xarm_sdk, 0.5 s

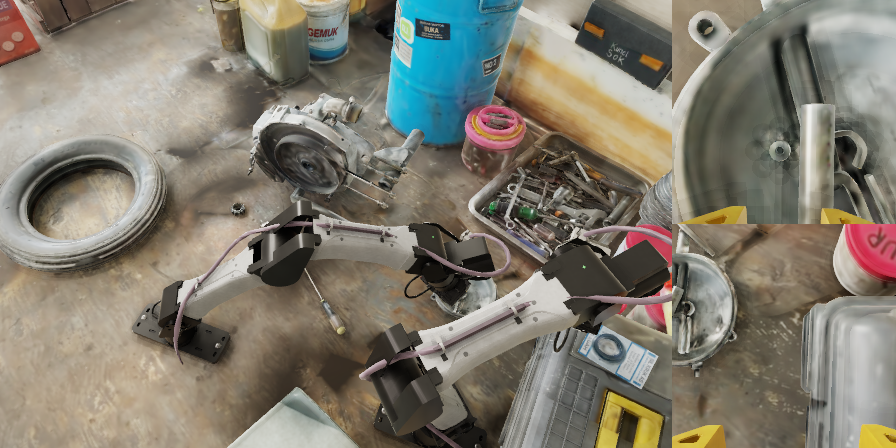R 193 -384 264, 52 -3 -85, -9 -100 -2, 46. L 293 -224 47, 43 -19 -88, -47 -88 -4, 24. Camera -291 -192 983, 55 21 -80, 36 -93 0
right.set_servo_cartesian([193.0, -383.8, 263.7, -178.7, -31.2, -5.6])
right.set_gripper_position(413)
left.set_servo_cartesian([293.2, -223.9, 47.5, -177.3, -28.1, -29.6])
left.set_gripper_position(221)

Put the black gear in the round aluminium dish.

right.set_servo_cartesian([193.1, -383.7, 263.7, -178.7, -31.2, -5.6])
right.set_gripper_position(421)
left.set_servo_cartesian([277.2, -137.0, 119.9, -179.5, -31.9, -27.4])
left.set_gripper_position(406)
